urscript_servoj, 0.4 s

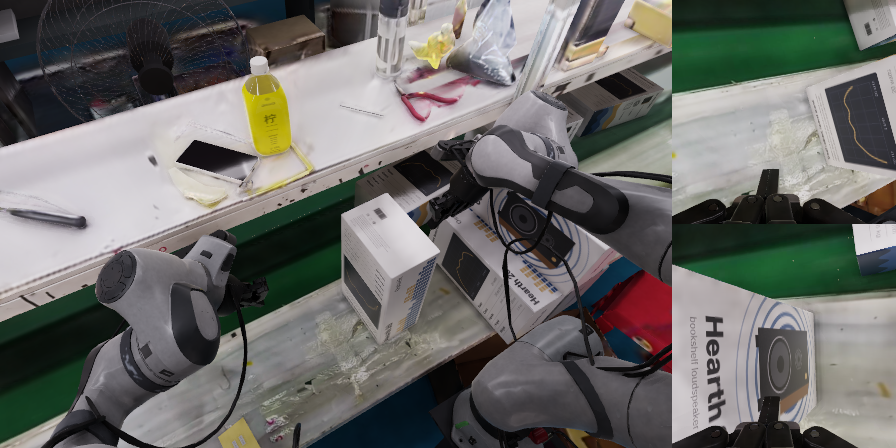R joints 3 -41 -24 -150 9 115 -17, 360 -362 321, 17 35 -92, -2 -93 -36, 0. L joints -28 -34 5 -153 -29 136 5, 376 63 315, 15 -48 -87, -25 -87 43, 1. Camera -44 119 1067, 54 -30 -79, -49 -87 0
servoj([0.0524, -0.7093, -0.4133, -2.6131, 0.1506, 2.0053, -0.2977]) # right
rq_move(255) # right
servoj([-0.4963, -0.5875, 0.0798, -2.6655, -0.4991, 2.3732, 0.0890]) # left
rq_move(253) # left

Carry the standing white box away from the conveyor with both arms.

servoj([0.1026, -0.5928, -0.4921, -2.5299, 0.2138, 1.9300, -0.3554]) # right
servoj([-0.5972, -0.4224, 0.0382, -2.5584, -0.6197, 2.4240, 0.0584]) # left
rq_move(254) # left
